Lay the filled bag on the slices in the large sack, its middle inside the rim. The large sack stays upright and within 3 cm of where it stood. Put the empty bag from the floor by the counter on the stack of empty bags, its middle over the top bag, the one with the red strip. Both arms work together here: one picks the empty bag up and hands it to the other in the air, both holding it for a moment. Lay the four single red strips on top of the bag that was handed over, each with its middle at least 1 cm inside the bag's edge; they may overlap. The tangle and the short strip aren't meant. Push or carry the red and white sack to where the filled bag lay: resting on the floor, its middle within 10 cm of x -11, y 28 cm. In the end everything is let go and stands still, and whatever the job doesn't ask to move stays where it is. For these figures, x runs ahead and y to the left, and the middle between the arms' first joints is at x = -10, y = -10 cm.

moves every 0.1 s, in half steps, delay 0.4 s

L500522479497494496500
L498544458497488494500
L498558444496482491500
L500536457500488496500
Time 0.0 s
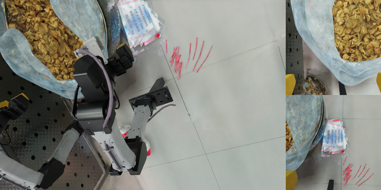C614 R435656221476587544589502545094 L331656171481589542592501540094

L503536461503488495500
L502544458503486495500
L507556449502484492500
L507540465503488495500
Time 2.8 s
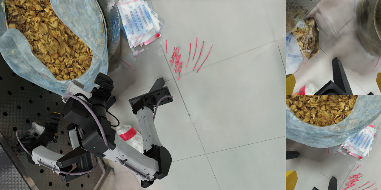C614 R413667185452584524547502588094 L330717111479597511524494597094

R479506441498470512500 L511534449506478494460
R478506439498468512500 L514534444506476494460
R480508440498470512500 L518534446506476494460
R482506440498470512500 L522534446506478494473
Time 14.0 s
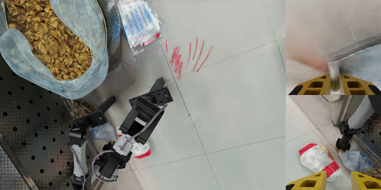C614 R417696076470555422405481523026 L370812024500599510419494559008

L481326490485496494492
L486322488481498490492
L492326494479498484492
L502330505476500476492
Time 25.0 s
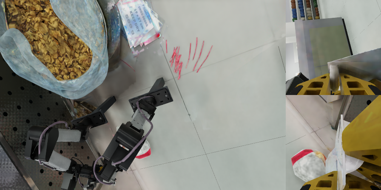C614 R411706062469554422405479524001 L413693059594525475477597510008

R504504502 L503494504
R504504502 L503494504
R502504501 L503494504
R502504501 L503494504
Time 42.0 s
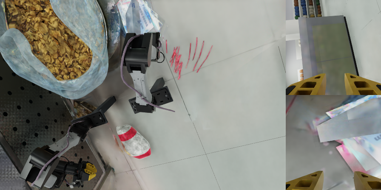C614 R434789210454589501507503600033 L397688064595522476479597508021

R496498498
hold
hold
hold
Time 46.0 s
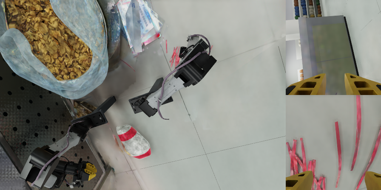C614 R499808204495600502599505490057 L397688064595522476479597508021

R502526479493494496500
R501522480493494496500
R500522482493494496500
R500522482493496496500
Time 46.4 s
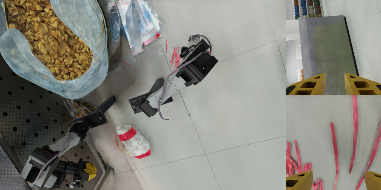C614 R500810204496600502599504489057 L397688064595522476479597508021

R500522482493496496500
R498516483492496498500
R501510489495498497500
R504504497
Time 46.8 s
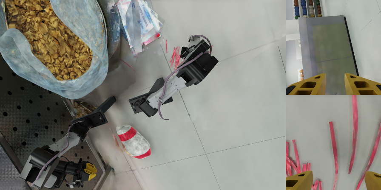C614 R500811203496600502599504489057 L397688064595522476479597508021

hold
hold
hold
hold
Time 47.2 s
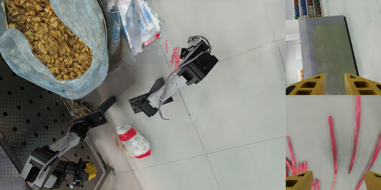C614 R500813201497600499600502491057 L397688064595522476479597508021

R504516500
R511530501
R513536498
R510530494
R506520497
R505516498
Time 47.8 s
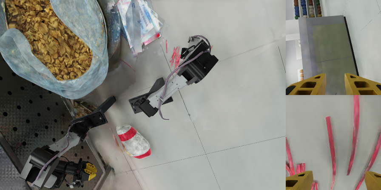C614 R501815202498600499600502491057 L397688064595522476479597508021

R503516499
R501514498
R499514497
R501514498
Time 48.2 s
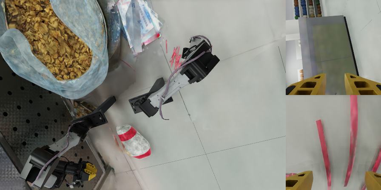C614 R502820201498600498600502490057 L397688064595522476479597508021

R501514498
R501510498
R501504498
hold
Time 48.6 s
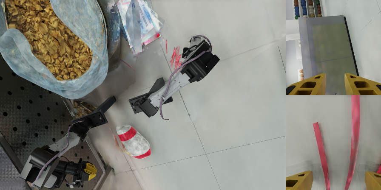C614 R502822201498600498600502491057 L397688064595522476479597508021

hold
hold
R502502501
R502506501
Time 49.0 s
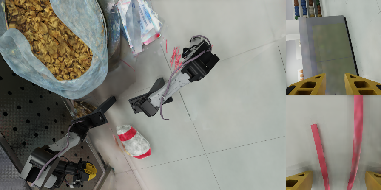C614 R502824201498600498600502491057 L397688064595522476479597508021

R500506500
R498504499
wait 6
R498502499500500500460
R498502499500500500460
R493502496501500503465
R493502496501500503482
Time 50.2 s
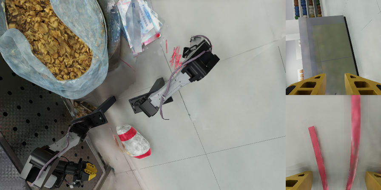C614 R503824201498600498600502491057 L397688064595522476479597508021

R493502496499500502490
R493502496499500502490
R493502496499500502491
R495478497
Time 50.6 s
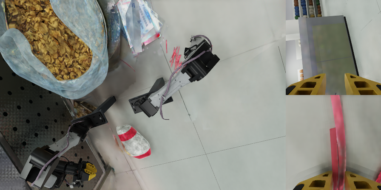C614 R503824201499600499600501491011 L397688064595522476479597508021

R493452496
R496430498
R510410515
R525428529507500495491
R525452529507500495491
R512474516
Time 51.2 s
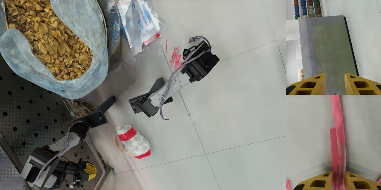C614 R499821197495600495599504491010 L397688064595522476479597508021

R505480507
R505480507
R506480510
R510482512
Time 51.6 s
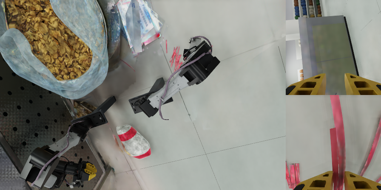C614 R502814200498600498600502491010 L397688064595522476479597508021

R511486513
R505492507
hold
hold
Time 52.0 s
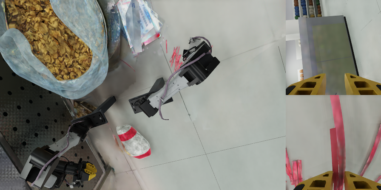C614 R502813200498600498600502491010 L397688064595522476479597508021

hold
hold
R468472517
R437444532501498503491
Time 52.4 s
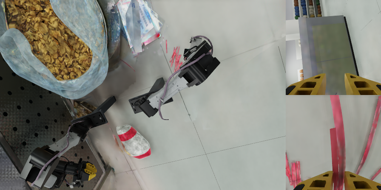C614 R503812201498600499600501491010 L397688064595522476479597508021

R423440547503500504491
R424452553504502505491
R426466545502506508491
R448482525499508506491
R446488528501506507491
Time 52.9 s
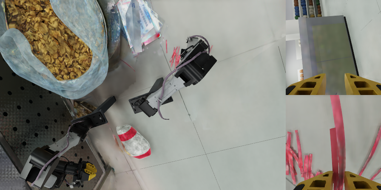C614 R495805204497600498600503495010 L397688064595522476479597508021

R437490532500504509491
R422490540501502512491
R443494535502504510491
R445494539502506510491
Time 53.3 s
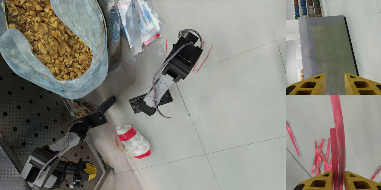C614 R486801209494600499600506496010 L397688064595522476479597508021

R441494548503504511491
R429492562505502512491
R445494552507502508491
R446494550504504509491
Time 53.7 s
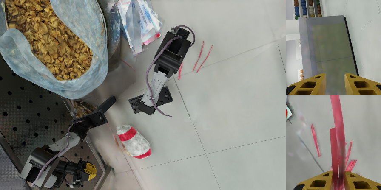C614 R475800212487599496599513497010 L397688064595522476479597508021

R438494553503504511491
R427494561505502512491
R442496549504502509491
R441496543503504511491
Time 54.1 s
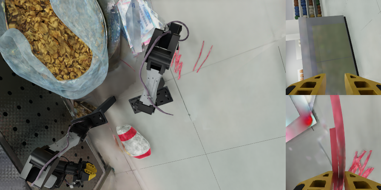C614 R466799217482598495598518500010 L397688064595522476479597508021

R433496546502502513491
R422496553501502514491
R437498541502502510491
R437500537501502512491
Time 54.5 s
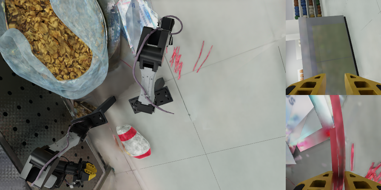C614 R456798223477597496597523502010 L397688064595522476479597508021

R432502534498502512491
R419502545499500515491
R436506531499500511491
R434514522496500512491
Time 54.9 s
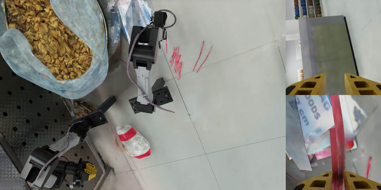C614 R447797230472596497596528504010 L397688064595522476479597508021

R430520517493500512491
R416522526494500515491
R434522513494500511491
R439540504491502509491
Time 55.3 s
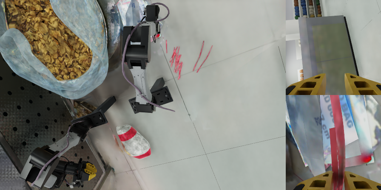C614 R437794237467594498594533507010 L397688064595522476479597508021

R439560499490502506491
R440566498490502506491
R441576487491502504491
R446584487492504502491
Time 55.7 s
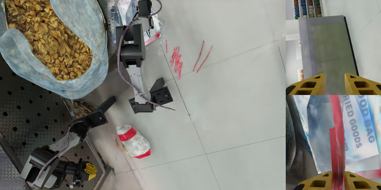C614 R426794243461592498592539509010 L397688064595522476479597508021

R457582484493504501491
R466574484493504501491
R472564485496504500491
R474562489
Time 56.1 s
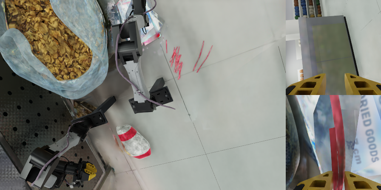C614 R418803245459591496591541509010 L397688064595522476479597508021

R481550485
R489540483494502499491
R491530486
R492526489
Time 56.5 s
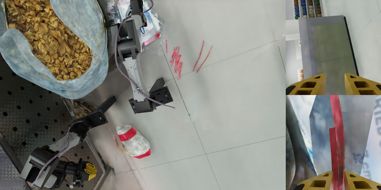C614 R414811244459591496591541509010 L397688064595522476479597508021

R493526483496502500514
R495528479494502499514
R497524480494502499511
R497514489
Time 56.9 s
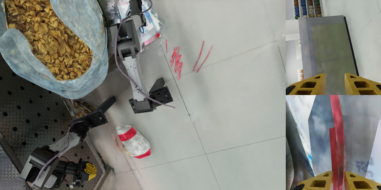C614 R413812245459591496591541509010 L397688064595522476479597508021

R497504501
R496498507
R514454503
R533410497501502498500
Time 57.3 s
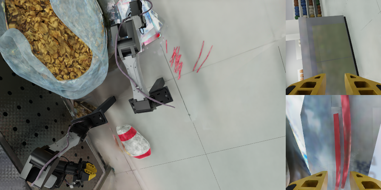C614 R413816241460591493591541506023 L397688064595522476479597508021

R553398490502504496540
R563398513509504496540
R574416514512504495520
R561444505510502494500
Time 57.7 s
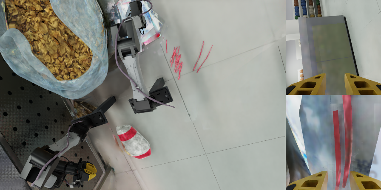C614 R414814237461591490592540504023 L397688064595522476479597508021

R565466489507502490500
R572474484507502488500
R586474478506504485500
R574474492509504487500
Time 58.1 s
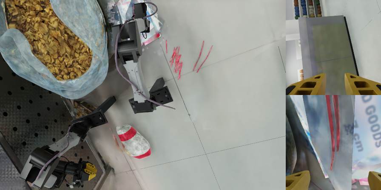C614 R422802237460591492592540500065 L397688064595522476479597508021

R574476494509502487500
R576478489509502487500
R588478479508504484500
R576478486508502486500
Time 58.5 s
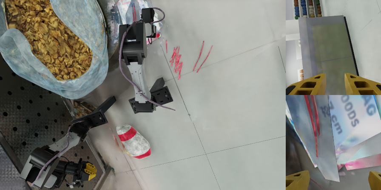C614 R433801230464593493593536495065 L397688064595522476479597508021

R576478486506502485500
R579480488508502484500
R591480478507504483500
R576480484506502485500
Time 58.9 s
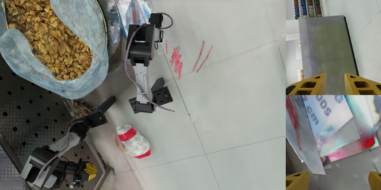C614 R443801224468594494594532490065 L397688064595522476479597508021

R576480481506500485500
R580480482507500483500
R593482475505504482500
R577482482504502484500
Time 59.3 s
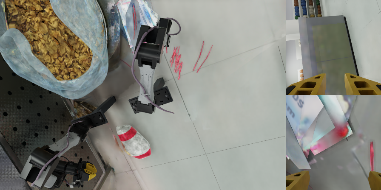C614 R454801219472596495595528485065 L397688064595522476479597508021

R577482480504500484500
R583482476504500484500
R594482468503502481500
R578482476502500483500
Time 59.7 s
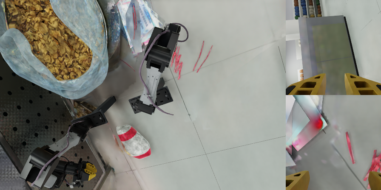C614 R464801214476597497595523480065 L397688064595522476479597508021

R577480475502498483500
R582480474502498483500
R595480467502502483500
R578482473502500483500
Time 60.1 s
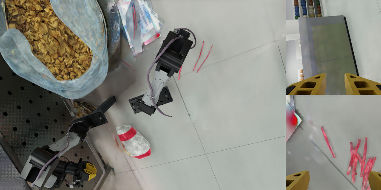C614 R475801209480598498595519476065 L397688064595522476479597508021

R578482473500498482500
R582482469500500482500
R595482462499502481500
R581482471500500484500
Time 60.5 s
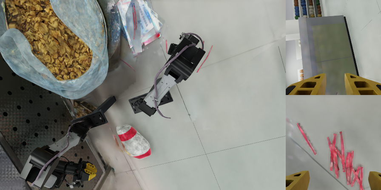C614 R485801204484599499595515471065 L397688064595522476479597508021

R579492474500498484500
R585504477500498484500
R591514469500500484500
R570516467496498486500
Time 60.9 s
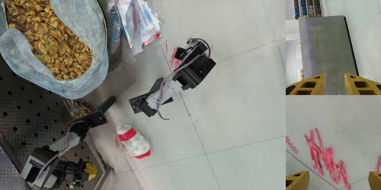C614 R495802198488599499594511467065 L397688064595522476479597508021

R541528461492496494500
R525534466493494496500
R523534469493494496500
R520528472493496496500
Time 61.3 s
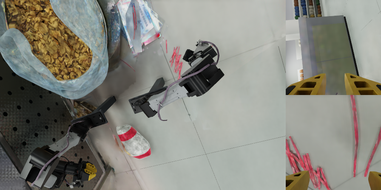C614 R508803197495600502593506464065 L397688064595522476479597508021

R519522476496496495500
R518518478496496495500
R517516477495496497500
R514514478495496497500
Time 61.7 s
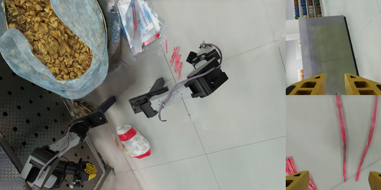C614 R511809194495600501593505465065 L397688064595522476479597508021

R514514478495498497500
R512514477495498497500
R510510478495498497500
R508506481495498497500
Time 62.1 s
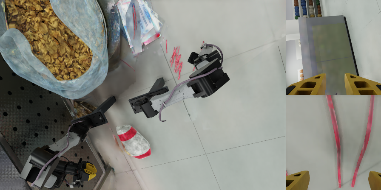C614 R513812194496600502594504465065 L397688064595522476479597508021

R507502483495498497500
R507500483495498497500
R505500482495498497500
R505500482495498497500
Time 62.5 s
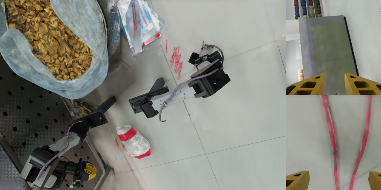C614 R514814193496600501594504465065 L397688064595522476479597508021

R504500484
R499500488
R497500494
R496500495
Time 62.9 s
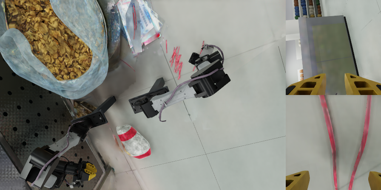C614 R515814192497600501594503465065 L397688064595522476479597508021

R495500497
R495500497
R495500497
hold
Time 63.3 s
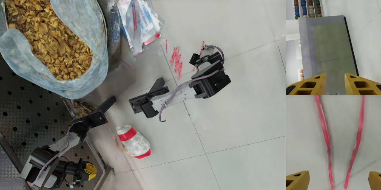C614 R515814191498600500594502466065 L397688064595522476479597508021

hold
hold
hold
R505516498
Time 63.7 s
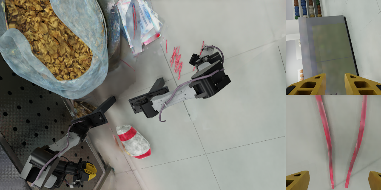C614 R515814191497600499594502466065 L397688064595522476479597508021

R510530498
R514538499
R519532503
R520520506
R517516507
R514516508
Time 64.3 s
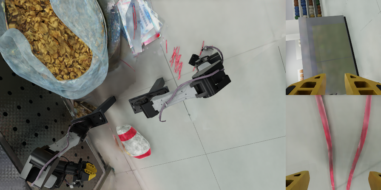C614 R514818189496600498594503465065 L397688064595522476479597508021

R512516507
R511516506
R512516507
R513516509
